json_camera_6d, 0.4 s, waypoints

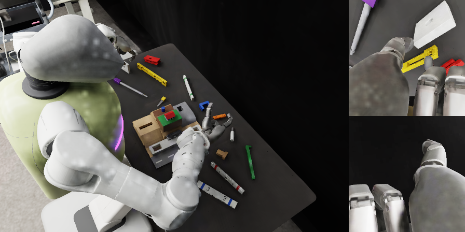R 186 -20 1090, 12 -85 52, -77 -41 -49, 95, tips -55 -39 202, -54 -149 200, -20 -74 103, 1 -77 96, 20 -84 87. L -267 -307 1414, 0 60 80, 66 -60 45, 31, tips -45 73 199, -44 114 200, -20 74 102, 0 76 96, 18 82 86. Camera 1023, 0 -60 -80
{"right": {"position": [0.186, -0.020, 1.090], "rotation": [-0.628, 0.338, 0.701, -0.769, -0.407, -0.493], "gripper": 0.095, "thumb": [-0.055, -0.039, 0.202], "index": [-0.054, -0.149, 0.200], "middle": [-0.020, -0.074, 0.103], "ring": [0.001, -0.077, 0.096], "little": [0.020, -0.084, 0.087]}, "left": {"position": [-0.267, -0.307, 1.414], "rotation": [-0.749, -0.530, 0.398, 0.663, -0.595, 0.455], "gripper": 0.031, "thumb": [-0.045, 0.073, 0.199], "index": [-0.044, 0.114, 0.200], "middle": [-0.020, 0.074, 0.102], "ring": [0.000, 0.076, 0.096], "little": [0.018, 0.082, 0.086]}}

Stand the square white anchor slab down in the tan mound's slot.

{"right": {"position": [0.186, -0.020, 1.090], "rotation": [-0.628, 0.338, 0.701, -0.769, -0.407, -0.493], "gripper": 0.095, "thumb": [-0.055, -0.039, 0.202], "index": [-0.054, -0.149, 0.200], "middle": [-0.020, -0.074, 0.103], "ring": [0.001, -0.077, 0.096], "little": [0.020, -0.084, 0.087]}, "left": {"position": [-0.268, -0.298, 1.427], "rotation": [-0.748, -0.530, 0.399, 0.664, -0.595, 0.453], "gripper": 0.032, "thumb": [-0.045, 0.073, 0.199], "index": [-0.044, 0.114, 0.200], "middle": [-0.020, 0.074, 0.102], "ring": [0.000, 0.076, 0.096], "little": [0.018, 0.082, 0.086]}}
